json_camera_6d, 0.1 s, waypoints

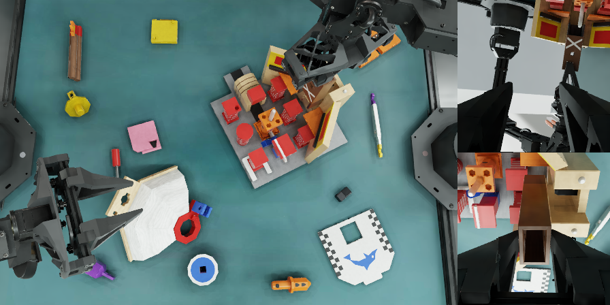R 146 -121 621, -3 21 98, 89 -44 12, 23. L -142 66 549, 83 -15 53, -37 -87 32, 37. Camera 784, 3 -21 -98
{"right": {"position": [0.146, -0.121, 0.621], "rotation": [-0.460, -0.870, 0.179, 0.887, -0.445, 0.122], "gripper": 0.023}, "left": {"position": [-0.142, 0.066, 0.549], "rotation": [-0.412, 0.464, 0.784, -0.366, -0.873, 0.323], "gripper": 0.037}}

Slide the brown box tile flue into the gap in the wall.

{"right": {"position": [0.148, -0.119, 0.627], "rotation": [-0.465, -0.870, 0.164, 0.885, -0.451, 0.114], "gripper": 0.000}, "left": {"position": [-0.142, 0.066, 0.550], "rotation": [-0.410, 0.459, 0.788, -0.360, -0.876, 0.322], "gripper": 0.037}}
